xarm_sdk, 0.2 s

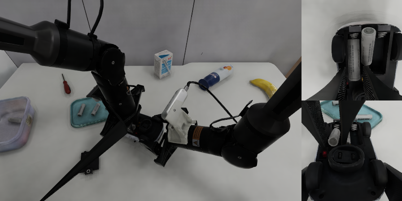R 243 -24 68, 45 75 -49, 87 -48 8, 80. L 254 31 80, 1 -16 -99, 87 -48 9, 20. Camera 3 -15 465, 66 -2 -75, -2 -100 1
right.set_servo_cartesian([243.0, -24.3, 67.8, 170.7, -60.4, 69.3])
right.set_gripper_position(679)
left.set_servo_cartesian([253.9, 31.4, 79.6, 175.0, 7.9, 60.5])
left.set_gripper_position(171)

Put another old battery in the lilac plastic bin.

right.set_servo_cartesian([243.0, -24.3, 67.8, 170.8, -60.4, 69.3])
right.set_gripper_position(328)
left.set_servo_cartesian([253.4, 31.3, 79.8, 175.5, 7.8, 60.5])
left.set_gripper_position(0)
